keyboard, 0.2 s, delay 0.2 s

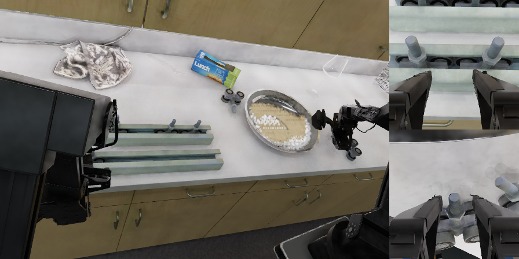R 805 679 671, 47 88 10, 11 -17 98, 30. L -108 629 367, -21 58 79, 97 1 25, 40. Camera 710, 23 73 64, 96 -30 0

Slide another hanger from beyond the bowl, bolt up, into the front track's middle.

R> x4 L> x1
